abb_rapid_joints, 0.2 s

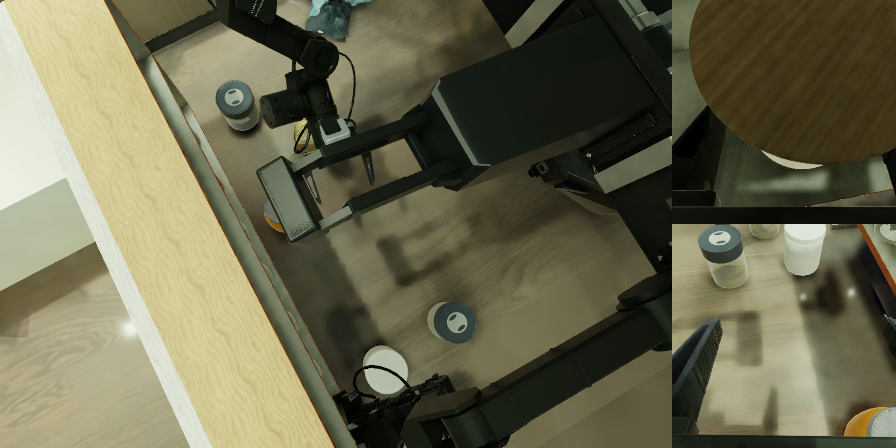R joints 32 84 -30 -56 34 -71, 272 -61 276, 13 92 -37, 99 -14 1, 100. L joints 3 105 -63 -83 -9 2, 507 326 147, 84 -12 -53, -14 -99 0, 83. Camera 382 118 1055, -8 -16 -98, -89 46 0
T_ROB_R: MoveAbsJ [32.1,84.0,-30.4,-55.7,34.4,-70.7], vmax, fine, tool0;
T_ROB_R: g_MoveTo 99.9;
T_ROB_L: MoveAbsJ [2.7,104.9,-63.0,-83.1,-8.8,1.9], vmax, fine, tool0;
T_ROB_L: g_MoveTo 82.6;

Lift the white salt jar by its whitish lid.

T_ROB_R: g_MoveTo 100.8;
T_ROB_L: MoveAbsJ [2.8,103.6,-59.2,-84.5,-8.7,1.6], vmax, fine, tool0;
T_ROB_L: g_MoveTo 82.9;
